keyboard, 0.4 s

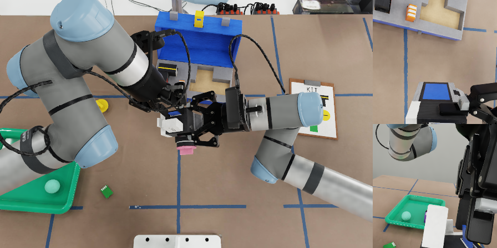R -15 584 221, -94 33 2, -3 -15 99, 61. L -32 548 240, 41 91 -7, 91 -41 -1, 42. Camera 821, 0 94 35, 100 0 0

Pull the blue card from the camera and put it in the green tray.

R> x41 L> x1
